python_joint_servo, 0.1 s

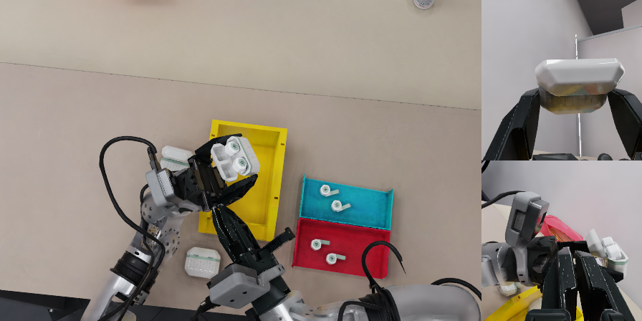R joints -87 -46 68 -49 70 36 -65, 261 64 248, 77 63 0, 52 -63 57, 2. L joints -40 26 -23 19 -63 -33 -47, 338 50 241, 35 -63 70, -88 -48 0, 53. Camera 107 15 1005, 29 4 -96, 15 -99 0
right.servo_j([-1.518, -0.796, 1.185, -0.861, 1.219, 0.622, -1.127])
right.gripper.move(0.002)
left.servo_j([-0.700, 0.449, -0.403, 0.329, -1.094, -0.568, -0.820])
left.gripper.move(0.053)

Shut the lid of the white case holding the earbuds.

right.servo_j([-1.509, -0.794, 1.194, -0.859, 1.202, 0.623, -1.132])
left.servo_j([-0.710, 0.441, -0.408, 0.335, -1.086, -0.572, -0.825])
left.gripper.move(0.046)
